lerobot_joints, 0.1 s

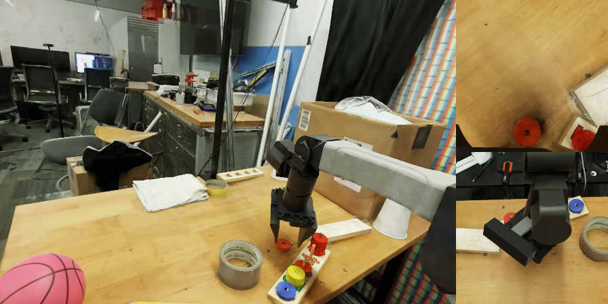R joints 1 132 132 -75 13 38, 474 -3 30, 27 -22 -94, -62 -78 1, 52. Camera 139 409 409, 80 -51 -32, -51 -85 10
{"j1.pos": 1.1, "j2.pos": 132.0, "j3.pos": 132.0, "j4.pos": -74.5, "j5.pos": 13.1, "j6.pos": 37.6, "grip.pos": 70}

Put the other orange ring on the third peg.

{"j1.pos": 1.1, "j2.pos": 132.5, "j3.pos": 130.6, "j4.pos": -71.9, "j5.pos": 13.2, "j6.pos": 37.6, "grip.pos": 69}
